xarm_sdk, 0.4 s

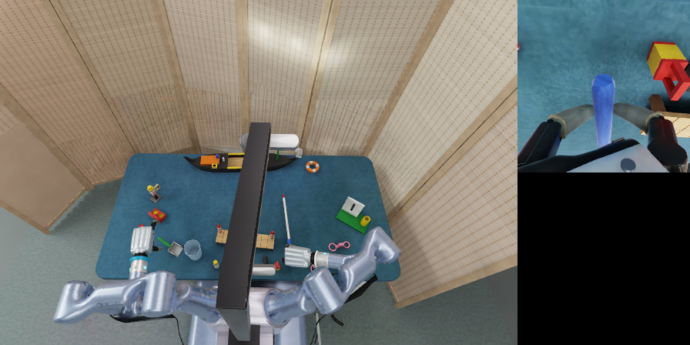R 230 -191 58, 41 5 -91, -8 100 2, 17, tips 3 78 130, 5 120 136, -7 87 84, -25 86 81, -44 91 80. L 274 377 172, 46 -27 -85, 89 20 42, 98, tips -1 38 136, -2 153 144, 11 83 87, 29 83 82, 48 89 80. Camera -164 -31 1333, 55 0 -83, 2 -100 2
right.set_servo_cartesian([229.7, -191.4, 58.2, 179.0, 24.4, -175.7])
right.set_gripper_position(144)
right.move_thumb(2.9, 77.8, 130.0)
right.move_index(5.3, 119.8, 136.4)
right.move_middle(-6.9, 86.8, 83.7)
right.move_ring(-25.1, 86.3, 80.8)
right.move_little(-44.3, 90.8, 80.1)
left.set_servo_cartesian([274.0, 377.4, 172.4, 153.8, 19.2, 93.6])
left.set_gripper_position(850)
left.move_thumb(-1.5, 37.8, 136.1)
left.move_index(-2.1, 152.8, 144.1)
left.move_middle(11.1, 82.8, 86.9)
left.move_ring(29.0, 83.5, 82.3)
left.move_little(47.8, 89.5, 80.0)

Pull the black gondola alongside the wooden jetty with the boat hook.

right.set_servo_cartesian([283.1, -194.7, 71.1, 178.9, 22.3, -181.8])
right.set_gripper_position(0)
right.move_index(5.3, 119.7, 136.4)
